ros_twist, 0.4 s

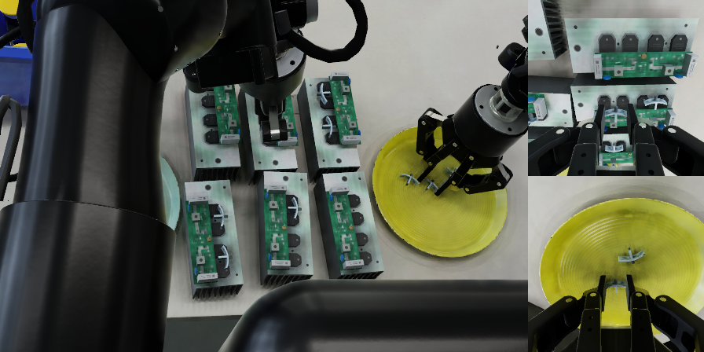R 358 -200 17, -13 13 -98, -69 -72 -1, 26. L 406 38 92, 6 -17 -98, 100 7 5, 25. Camera -4 201 850, 39 -18 -90, -6 -98 17

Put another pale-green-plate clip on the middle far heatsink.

right_twist: {linear: {x: 0.000, y: 0.000, z: 0.000}, angular: {x: 0.00, y: 0.00, z: 0.00}}
right_gripper: {position: 0.000}
left_twist: {linear: {x: -0.003, y: 0.000, z: -0.041}, angular: {x: 0.00, y: 0.00, z: 0.00}}
left_gripper: {position: 0.000}
